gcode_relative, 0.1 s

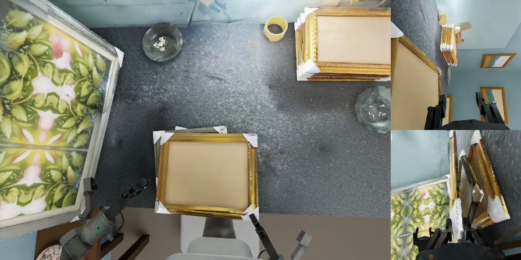R 106 -112 105, 87 48 -13, -12 -6 -99, 19. L 219 234 221, 70 -70 -15, 11 -10 99, 50. Camera 298 4 880, 13 11 -99, 2 -99 -11

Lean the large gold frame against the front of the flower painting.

T1 G91 G1 X8.7 Y-5.8 Z5.1 A0.2 B0.3 C1.9 S0.0
T2 G91 G1 X0.0 Y0.0 Z0.0 A0.0 B0.0 C0.0 S49.6
